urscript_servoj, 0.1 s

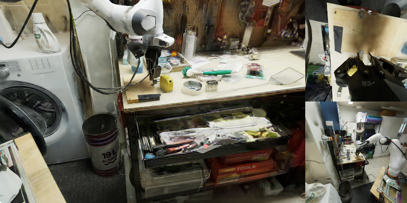R joints -15 26 19 -98 -9 124 28, 669 9 41, 1 0 -100, 38 93 0, 38. Camera 154 -569 416, 56 63 -54, 75 -66 -1
servoj([-0.2695, 0.4604, 0.3253, -1.7044, -0.1578, 2.1684, 0.4889])
rq_move(147)

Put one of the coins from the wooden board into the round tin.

servoj([-0.2703, 0.4561, 0.3224, -1.7154, -0.1561, 2.1653, 0.5017])
rq_move(146)
